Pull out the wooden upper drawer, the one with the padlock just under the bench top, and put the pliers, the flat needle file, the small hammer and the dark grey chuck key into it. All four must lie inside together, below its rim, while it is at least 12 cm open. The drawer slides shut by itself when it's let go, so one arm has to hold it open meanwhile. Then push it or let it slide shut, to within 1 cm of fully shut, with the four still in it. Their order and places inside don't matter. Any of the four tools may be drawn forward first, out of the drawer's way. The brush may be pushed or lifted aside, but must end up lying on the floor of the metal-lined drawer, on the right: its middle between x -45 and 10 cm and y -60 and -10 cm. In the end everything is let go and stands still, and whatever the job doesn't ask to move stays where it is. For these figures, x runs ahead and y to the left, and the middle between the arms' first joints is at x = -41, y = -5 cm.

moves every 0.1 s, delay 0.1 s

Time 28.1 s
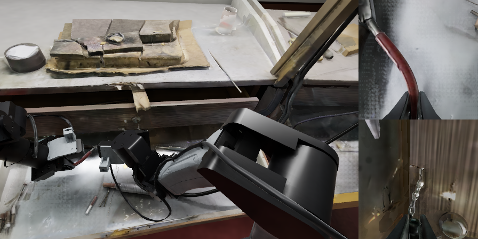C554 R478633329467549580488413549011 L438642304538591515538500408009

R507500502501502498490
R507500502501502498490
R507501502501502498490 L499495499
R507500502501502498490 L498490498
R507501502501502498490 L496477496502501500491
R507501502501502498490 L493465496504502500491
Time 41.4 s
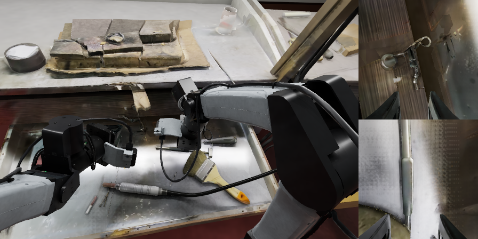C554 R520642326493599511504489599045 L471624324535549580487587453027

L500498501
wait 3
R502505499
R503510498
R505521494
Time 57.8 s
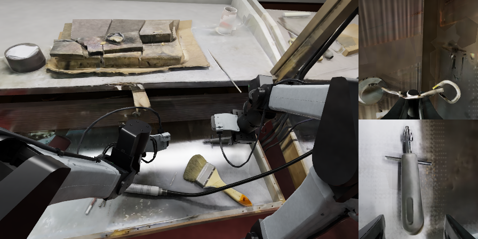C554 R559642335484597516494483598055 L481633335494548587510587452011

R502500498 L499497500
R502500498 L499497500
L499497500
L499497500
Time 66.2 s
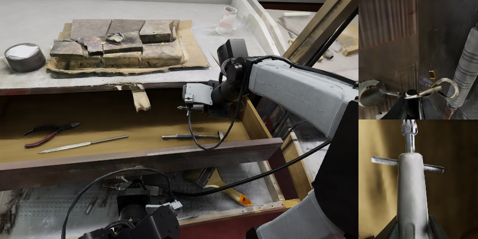C554 R533619344479592533500467594025 L489630289495552585507585448011

R498536491494499499490 L497493493506496499490
R498534490494499499490 L496493495506496499490
R498529490494499499490 L496493496506496499490
R498528489494499499490 L496493497506496500490
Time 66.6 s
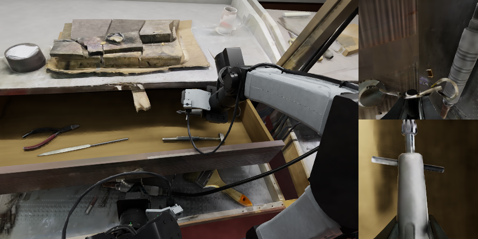C554 R533624345479592533501467594025 L489630287495552585507585448011

R498528490494499499490 L496493497506496500490
R498530490494499499490 L496493497506496500490
R498530490494499499490 L496493497506496500490
R498528489494499499490 L496493498506496500490
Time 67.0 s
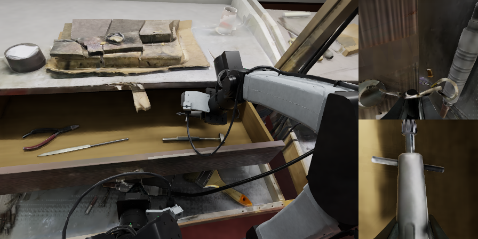C554 R533627345479592532501467594025 L489630287495552585507585448011

R498526489494499499490 L496493498506496500490
R498524489495499499524 L496493498506496500490
R498522490495499499524 L496493498506496500490
R498522489494499499518 L496493498506496500490
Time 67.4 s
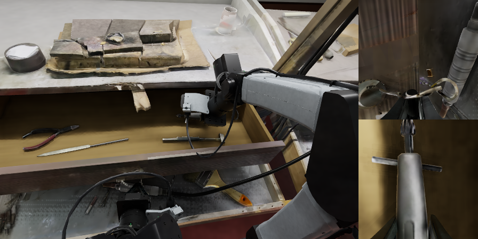C554 R533628345479592533501467594037 L489630287495552585507585448011

R498521489494499499500 L496493498506496500490
R498521489494499499500 L496493498506496500490
R499518491495499499500 L496493498506496500490
R500511494497499499500 L496493498506496500490
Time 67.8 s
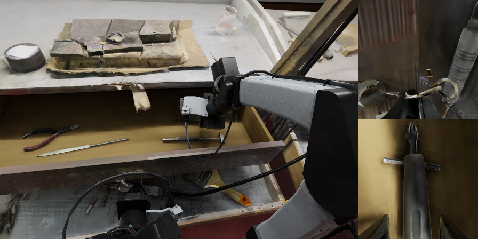C554 R533632343480593529500470595047 L489630287495552585507585448011

R500504498 L496493498506496500490
L496493498506496500490
L496493498506496500490
L496493498506496500490
L496493498506496500490
L496493498506496500490
L496493498506496500490
L496493498506496500490
L496493498506496500490
L496493498506496500490
L496493498506496500490
L496493498506496500490
R500496499 L496493498506496500490
R500491499 L496493498506496500490
R500475498 L496493498506496500490
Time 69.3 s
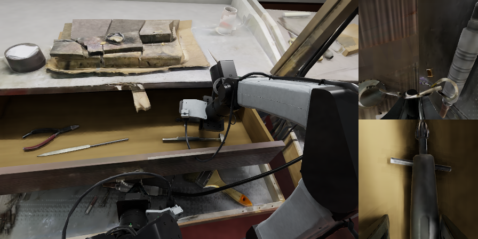C554 R533633342480594528500471596047 L489630287495552585507585448011

R501460497 L496493498506496500490
R501438497504500501500 L496493498506496500490
R501419501509501502500 L496493498506496500490
R499429509512501503500 L496493498506496500490
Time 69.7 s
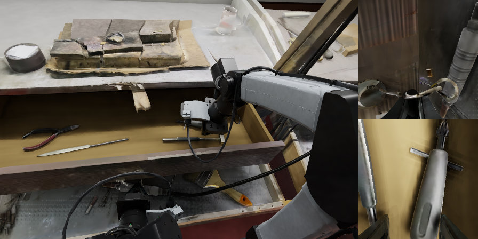C554 R534627335482597518499482598047 L489630287495552585507585448011

R500434506512501503500 L496493498506496500490
R502439496507501502500 L496493498506496500490
R502441495507501501500 L496493498506496500490
R501442501510501502500 L496493498506496500490
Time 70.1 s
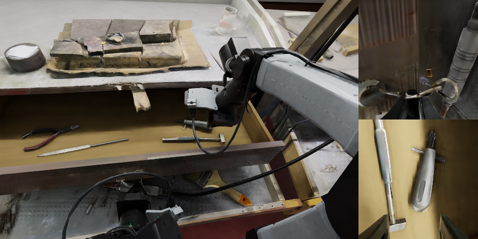C554 R535612332482596520499480598047 L489630287495552585507585448011

R500457504509501502500 L496493498506496500490
R501469504507501502500 L496493498506496500490
R500476505506501502500 L496493498506496500490
R500476506507501502500 L496493498506496500490
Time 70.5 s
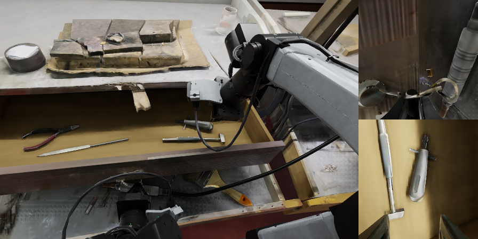C554 R535605331481596522499477597047 L489630287495552585507585448011

R500476506507501502500 L496493498506496500490
R500476506507501502500 L496493498506496500490
R500480504506501502500 L496493498506496500490
R501487503503501501500 L496493498506496500490
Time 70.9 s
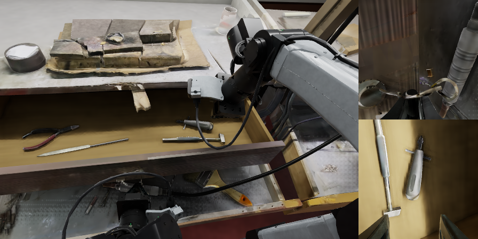C554 R535601332480595526499473596047 L489630287495552585507585448011

R501495501 L496493498506496500490
L496493498506496500490
R501502500 L496493498506496500490
R501502500 L496493498506496500490
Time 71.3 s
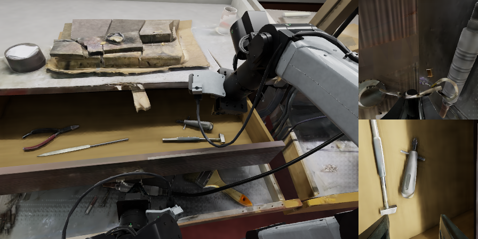C554 R535599332480594528499471596047 L489630287495552585507585448011

R500502500 L496493498506496500490
R500502500 L496493498506496500490
R500502500 L496493498506496500490
R500502500 L496493498506496500490
L496493498506496500490
L496493499506496500490
L496493498506496500490
L496493500506496500490
L495493502506496500490
L494494509506496500490
L493494517506496500490
L492496529506497500490
L490497539506496501490
L489498545505496502490
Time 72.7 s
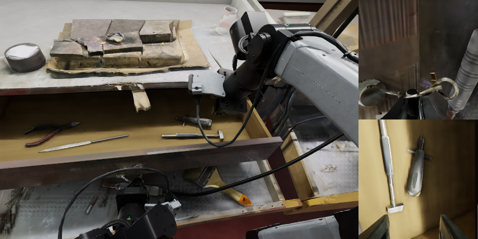C554 R535599332480594528499472596047 L488630292497551586507586449011

L489498546504496502490
L491498539503496502490
L491498541503496502490
L491498544503496502490
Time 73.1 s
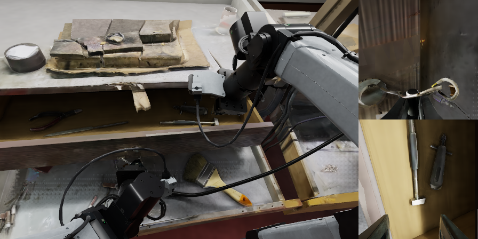C554 R535599332480594528499472596047 L486631305497550586508586450011

L491498541503496502490
L491499544503496502490
L491499545503496501490
L492499541503496501490
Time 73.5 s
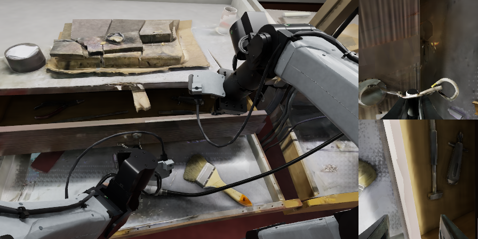C554 R535599332480594528499472596047 L484632316496551586508586450011

L492499543503497500490
L492500544503497500490
L492500543503497500490
L492500541503497500490
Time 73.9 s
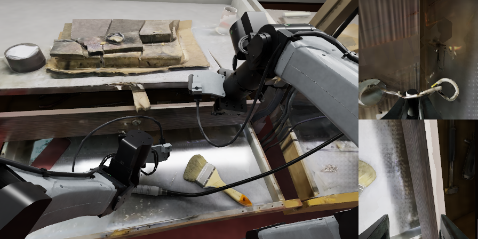C554 R535599332480594528499472596047 L482633328495551586507586450011

L494500533503497499490
L495500526503497499490
L496499519502497499490
L497499515502497499490
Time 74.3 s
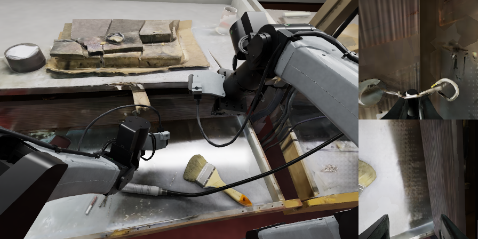C554 R535599332480594528499472596047 L481633337495550586507586450011

L498499512502497499518
L498499510503497499518
L498500509502497498514
L500506505500499496500
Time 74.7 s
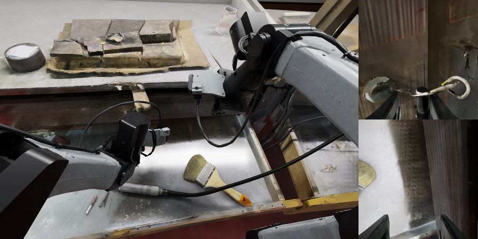C554 R535599332480594528499472596047 L480632339492548587505588452028

L502507504500499495500
L505508502499500495500
L507509501498501495500
L507510499498502496500
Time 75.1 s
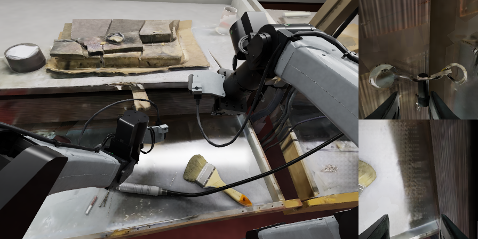C554 R535599332480594528499472596047 L478631341490546588507589454028

L507509497498502497500
L506507494497503498500
L507500483497503499500
L508494473497503499500
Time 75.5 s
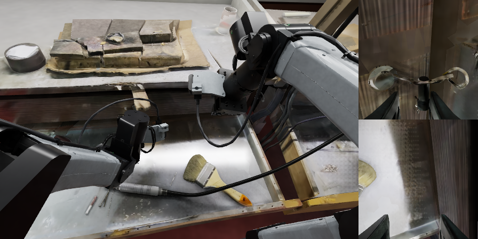C554 R535599332480594528499472596047 L478631341490546588510589455028

L507480460497503499500
L507468450498503500500
L506466453498503500500
L504471459
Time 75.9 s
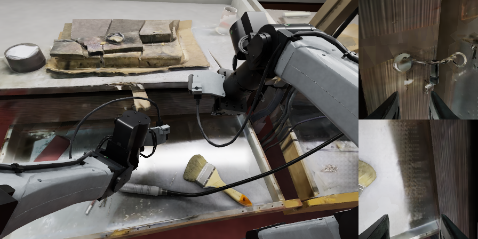C554 R535599332480594528499472596047 L480620333491546589510589455028

L501486468497501501500
L501497474496501502500
L500508479495502502500
L500512483495502502500
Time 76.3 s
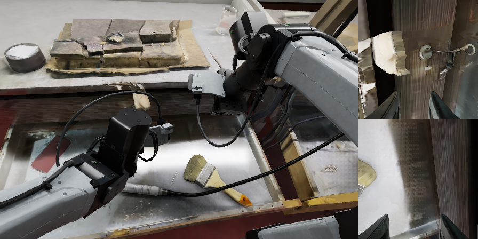C554 R535599332480594528499472596047 L481610327491544589512589457028

L501513485496503502500
L501514485496503502500
L501515485495503503500
L501515485495503503500
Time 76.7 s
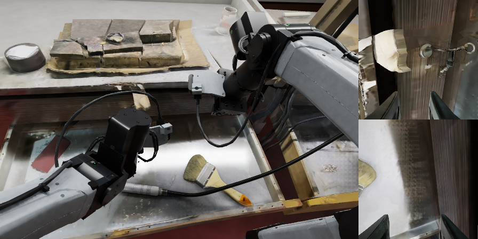C554 R535599332480594528499472596047 L481610327491545589512589457028

L501513488496502502500
L500509492497502501500
L500505496
L501502498
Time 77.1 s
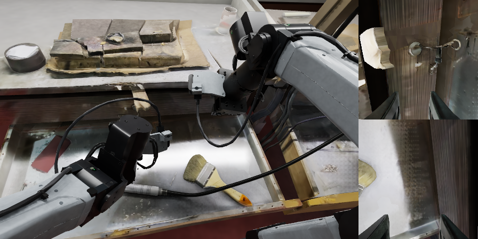C554 R535599332480594528499472596047 L480612323491547588510588454028

L502502499
L501502499
hold
hold
